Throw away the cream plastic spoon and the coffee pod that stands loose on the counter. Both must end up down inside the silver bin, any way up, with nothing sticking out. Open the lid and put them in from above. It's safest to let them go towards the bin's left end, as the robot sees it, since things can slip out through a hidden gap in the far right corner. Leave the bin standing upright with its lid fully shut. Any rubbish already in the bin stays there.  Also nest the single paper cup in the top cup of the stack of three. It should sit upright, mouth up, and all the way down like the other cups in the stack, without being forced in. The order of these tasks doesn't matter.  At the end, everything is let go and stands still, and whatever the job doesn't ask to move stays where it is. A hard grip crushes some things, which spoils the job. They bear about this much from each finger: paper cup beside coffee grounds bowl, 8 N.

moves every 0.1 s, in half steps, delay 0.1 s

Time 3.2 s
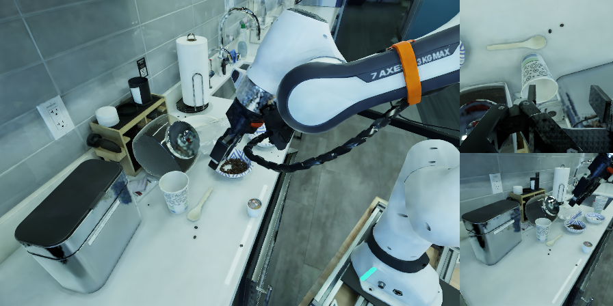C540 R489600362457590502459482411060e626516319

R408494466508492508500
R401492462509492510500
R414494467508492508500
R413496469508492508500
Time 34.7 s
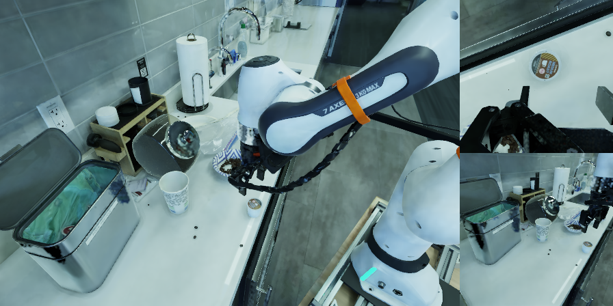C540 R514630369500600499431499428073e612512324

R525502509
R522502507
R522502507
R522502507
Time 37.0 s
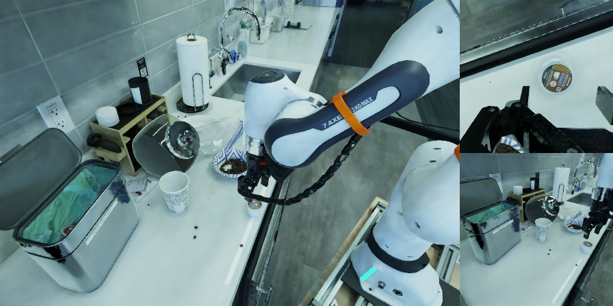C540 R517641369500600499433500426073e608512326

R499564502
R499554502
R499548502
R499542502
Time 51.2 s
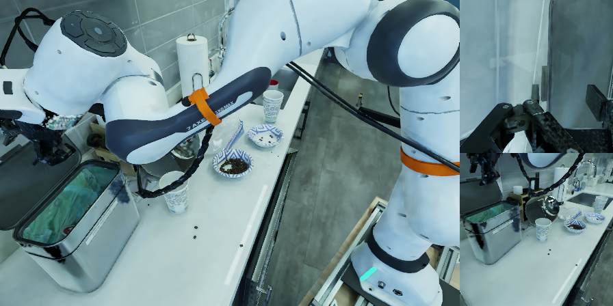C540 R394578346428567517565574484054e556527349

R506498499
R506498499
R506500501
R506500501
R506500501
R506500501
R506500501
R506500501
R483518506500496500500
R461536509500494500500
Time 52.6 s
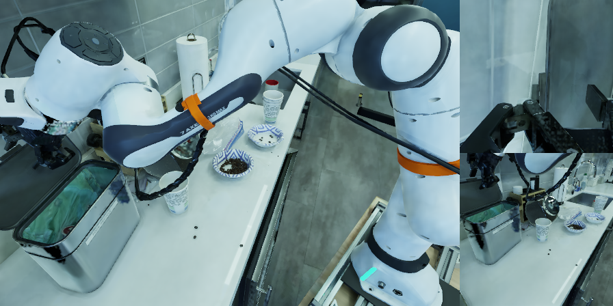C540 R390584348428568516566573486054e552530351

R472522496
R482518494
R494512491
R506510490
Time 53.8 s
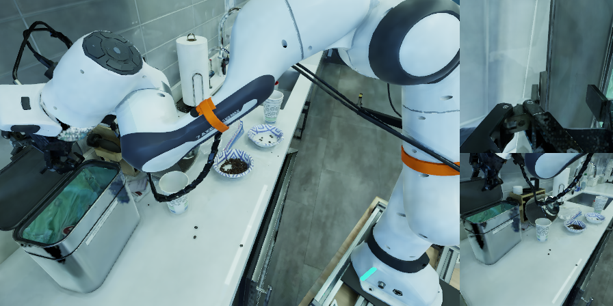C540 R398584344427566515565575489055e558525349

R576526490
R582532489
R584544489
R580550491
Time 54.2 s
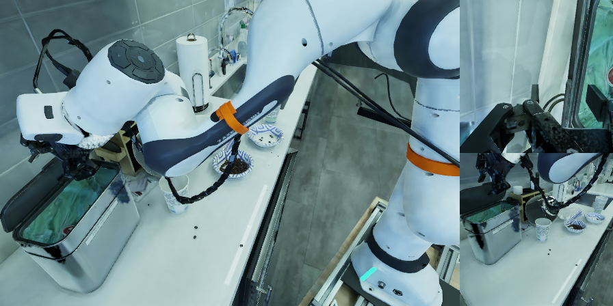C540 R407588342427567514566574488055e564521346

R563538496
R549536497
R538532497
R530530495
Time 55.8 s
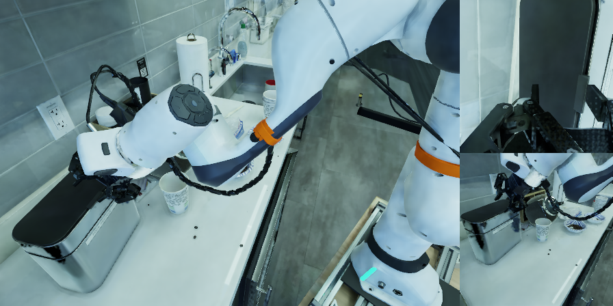C540 R421601341428568515567574488055e571518343

R507496494
R507498494
R505498497
hold
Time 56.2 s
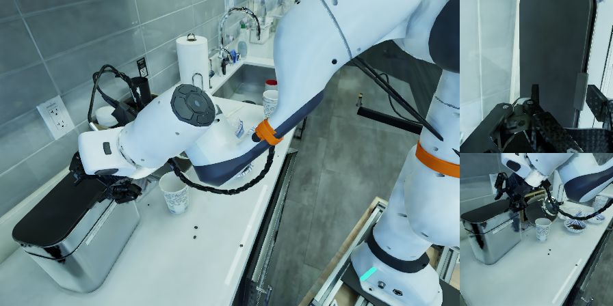C540 R422601340427567515566574487055e571518343

hold
hold
hold
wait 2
R528498498503500497534
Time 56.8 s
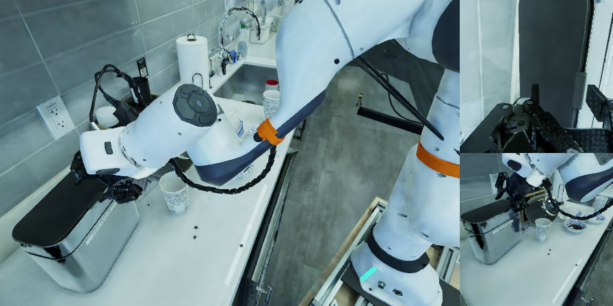C540 R422600340427567515566574486055e572517342

R556496495509500494534
R581494493511500493531
R587504504523502484523
R588518516533502476514
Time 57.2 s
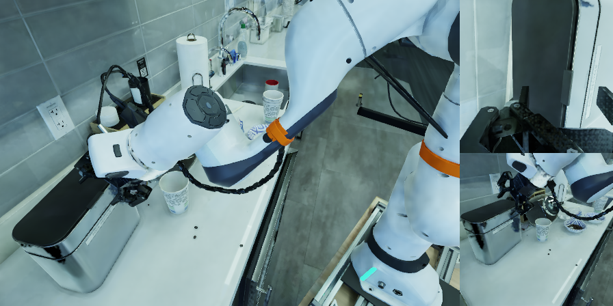C540 R429601339429568517567573489083e577515340

R580534526542504468506
R572542528543504465500
R565546530543504463500
R561548531542502461500
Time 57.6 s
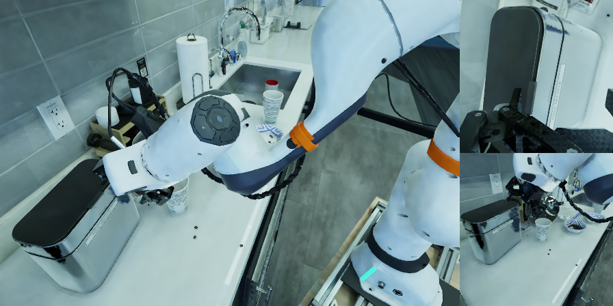C540 R440606344440572533577564501089e582513336

R555548532544502461500
R553548533544502459500
R549548532542500459500
R543550533542500459500
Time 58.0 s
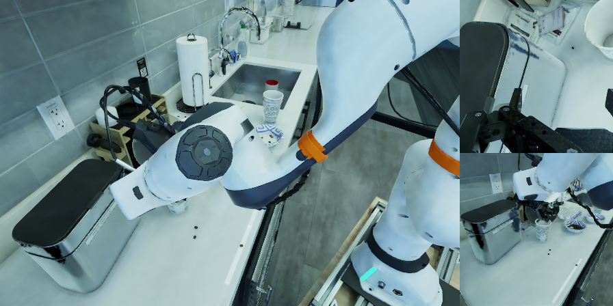C540 R449613349454573550587548511089e582513334

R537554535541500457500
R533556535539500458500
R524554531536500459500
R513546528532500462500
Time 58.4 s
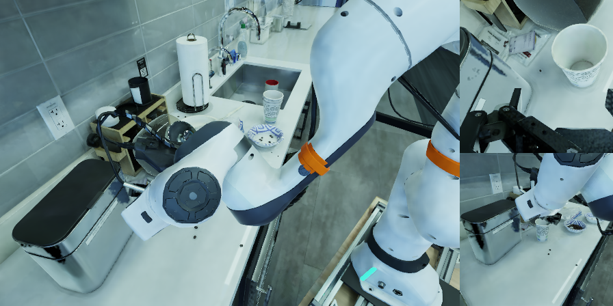C540 R457620356468568566595528517089e578515335

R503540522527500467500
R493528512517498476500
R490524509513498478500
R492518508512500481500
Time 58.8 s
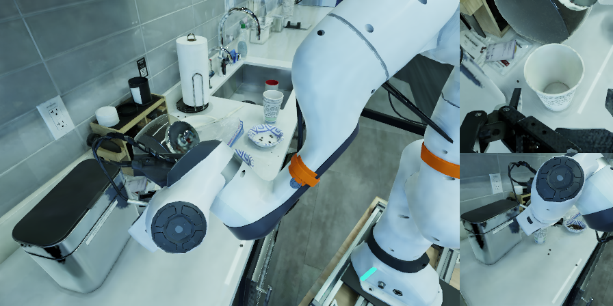C540 R460625359476564573597515518089e573517336

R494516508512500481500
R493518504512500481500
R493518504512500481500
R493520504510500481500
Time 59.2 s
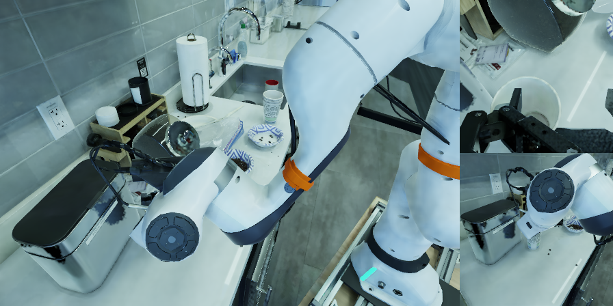C540 R461626362481561577598508518089e570518337

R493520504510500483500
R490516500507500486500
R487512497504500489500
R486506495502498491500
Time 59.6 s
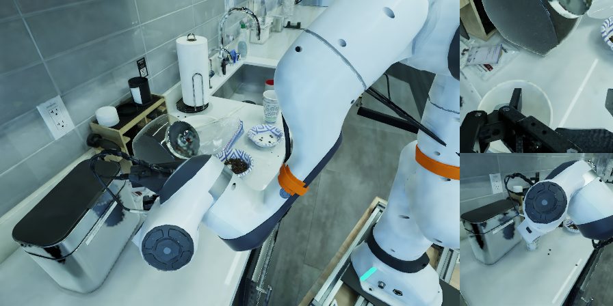C540 R462628363483559579598504518089e567519337

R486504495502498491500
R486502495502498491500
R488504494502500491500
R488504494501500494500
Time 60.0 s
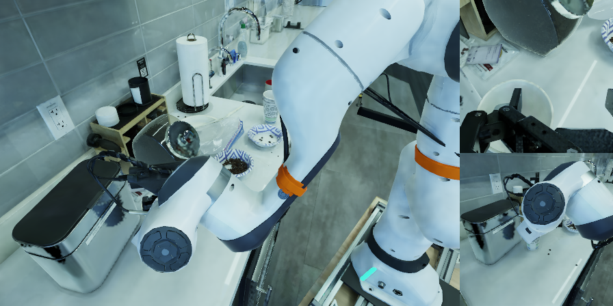C540 R461628363484558580598502519089e566520337

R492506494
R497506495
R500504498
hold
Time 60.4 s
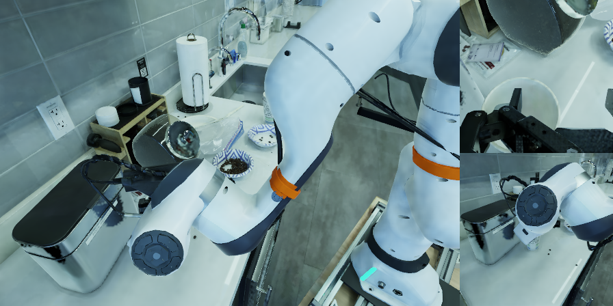C540 R460629362485558580598500519089e564521338

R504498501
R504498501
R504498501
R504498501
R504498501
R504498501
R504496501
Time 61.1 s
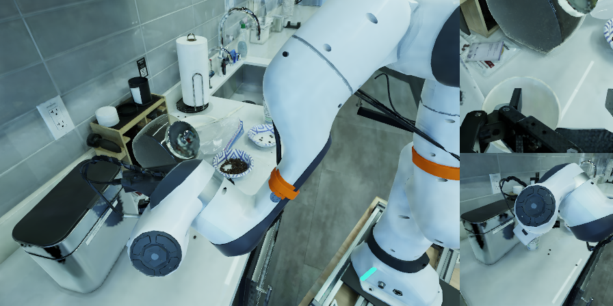C540 R460629362485558580598500518089e564521338

R504496501
R500486475500492500500
R496476449500484500500
R497478451500484500500
R495486446500482500500
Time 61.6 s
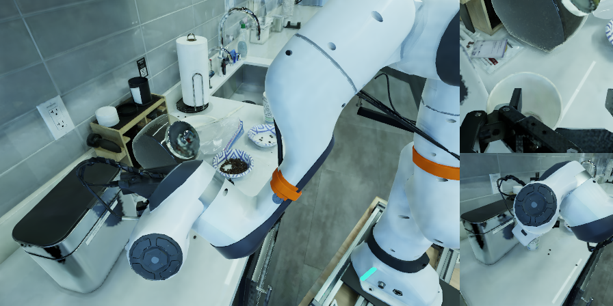C540 R459627357482559579597500522089e565520337

R496496448500482500500
R496504448498480500500
R497508462498484500500
R495510468500486500500
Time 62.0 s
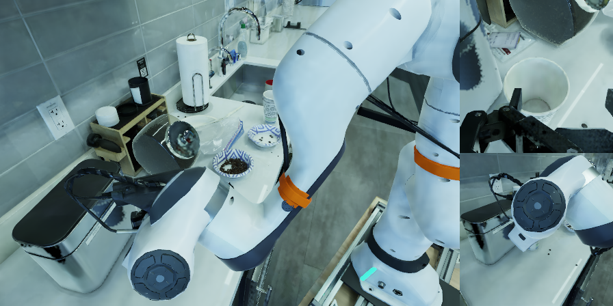C540 R458626351478559578596499528089e566520335

R494510475500486502500
R490512474500486502500
R490512476500486502500
R488512476500486502500
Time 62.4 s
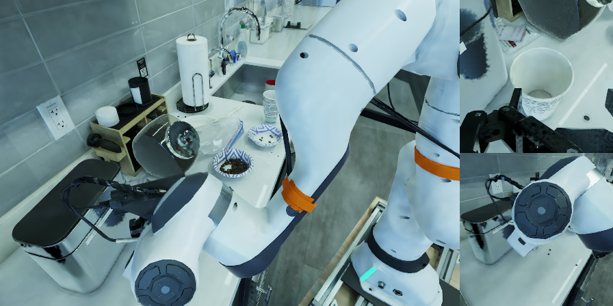C540 R458627347475559576595499532089e566520335

R487514478502486501500
R487516478502486501500
R487518478500488502500
R488518482500490502500
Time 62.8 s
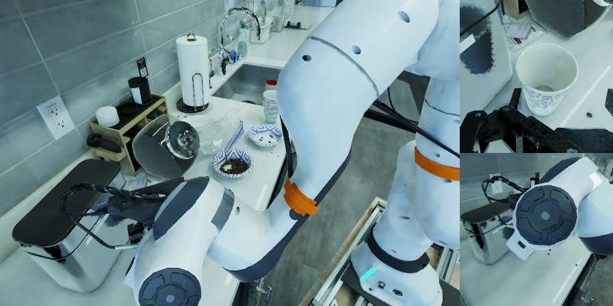C540 R457627344473559576594499535089e566520334

R489516488500492502500
R490516492500492502500
R490514494500492502500
R490514494500492502500
R490514494500492502500
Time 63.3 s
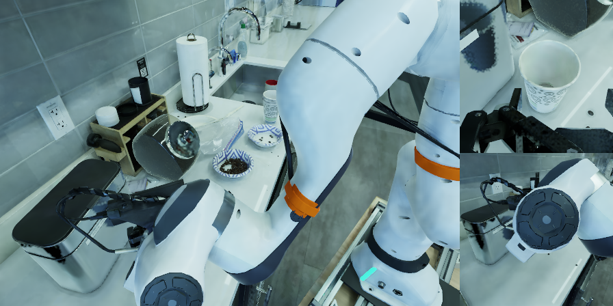C540 R456627343471559576593499536089e565520334

R493514496
R495510497
R498506499
hold
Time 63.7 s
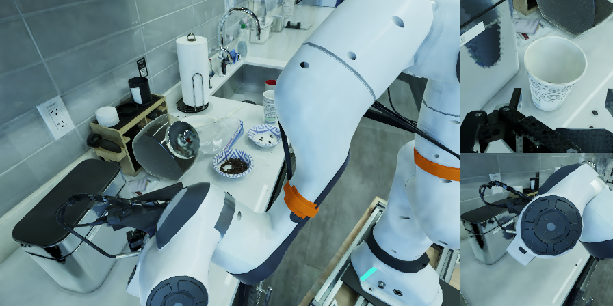C540 R456629343469559575592498539089e565520334

hold
hold
hold
R495518514
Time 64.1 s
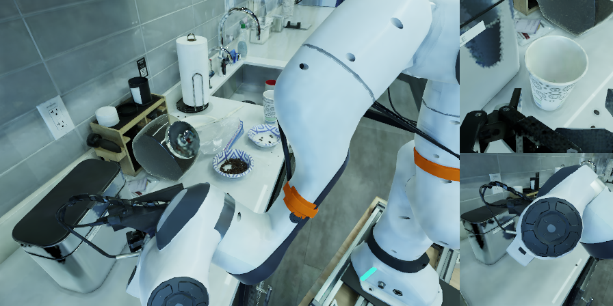C540 R456629342469559575592499539089e564520334

R488538527
R484558537
R481568541
R484554528
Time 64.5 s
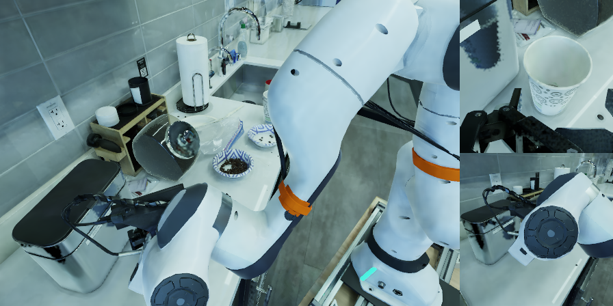C540 R454635347468558575592500539089e562522335

R482544527
R479530523
R476522522
R477518524
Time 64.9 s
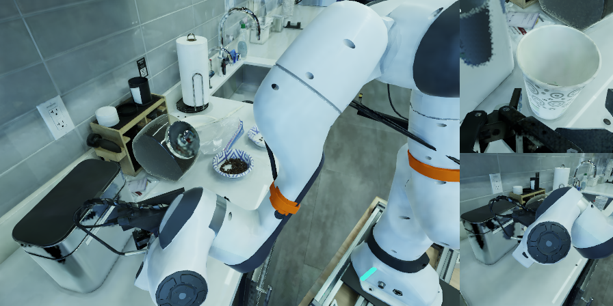C540 R453641351469558575592499539089e558524337

R476518522
R478516520
R479516517
R481514515
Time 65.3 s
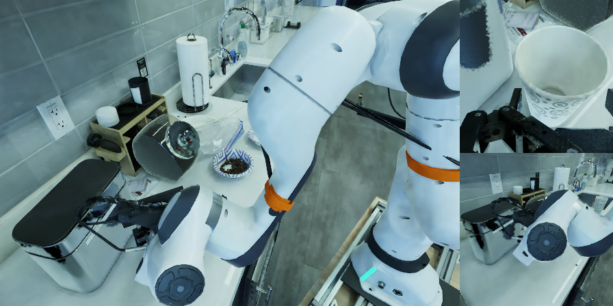C540 R452643354469558575592499539089e556525338

R481514515
R481512515
R482510512
R485506508
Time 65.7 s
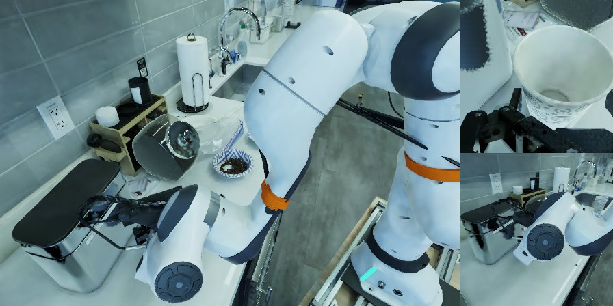C540 R451644356469558575592499539089e555526339

R487504505
R486502503
R486502503
R486502503
R488502503
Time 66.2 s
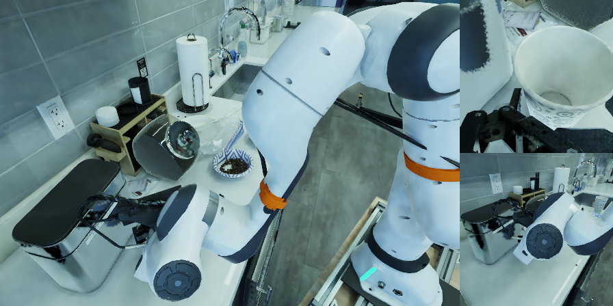C540 R451645356469558575592499539089e554527339

R492502502
R496502499
hold
hold
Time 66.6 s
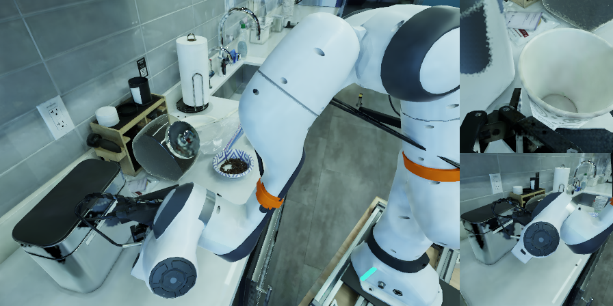C540 R449645357469559575592500538089e554527340

hold
R502498500
R502498501
R503498503
R503498503
R502498501
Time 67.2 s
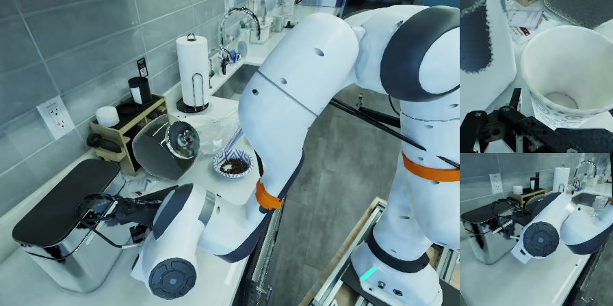C540 R449645356469559575592500539089e553528340

R502498501
R502498500
R504496501500502502495
R506494501500502502495
R506494501
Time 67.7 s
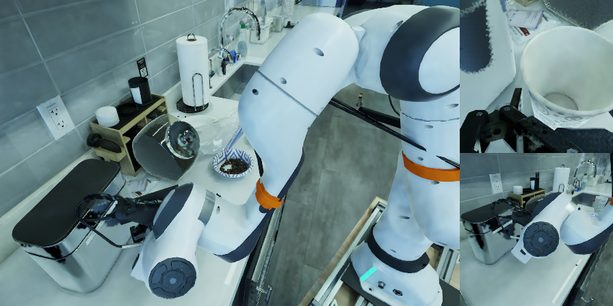C540 R449645356469559575592499539083e553527340

R506494501
R506482501
R506470501
R506436501
R508408500
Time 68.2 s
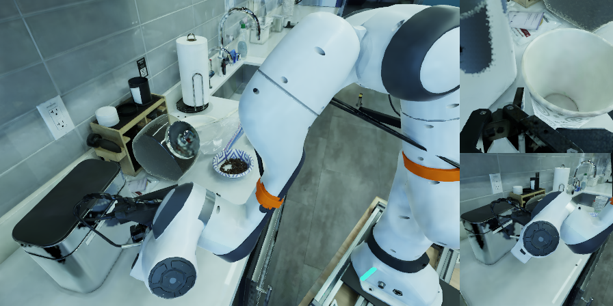C540 R449643356468558575592500539083e555526340

R528390522496508499500
R547384542491514498500
R568408562487520499500
R580436572485522499500
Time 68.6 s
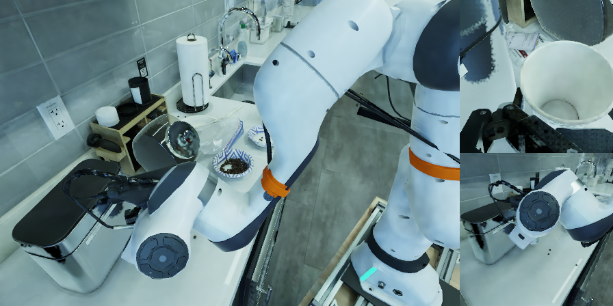C540 R450628361473560575594501534083e563521339

R585462573485524499500
R567482550487516499500
R565486549487516499500
R567486550487518499500
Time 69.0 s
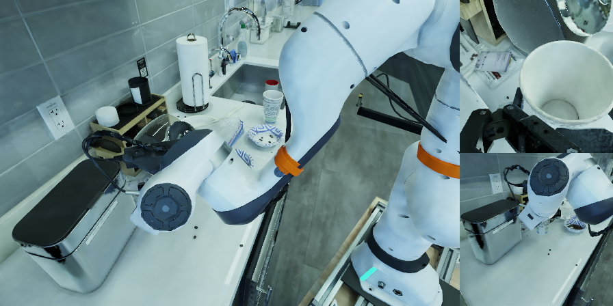C540 R458623370480563575597502524083e571517339

R574482561485522499500
R558482546488518501500
R561480549488518501500
R563480551488520501500
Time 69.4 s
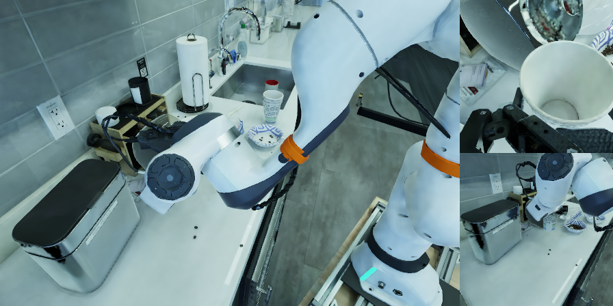C540 R467621380489567574599502513083e577515338

R571478559488524501500
R558482544490518502500
R558482548490518502500
R563482549490520500500
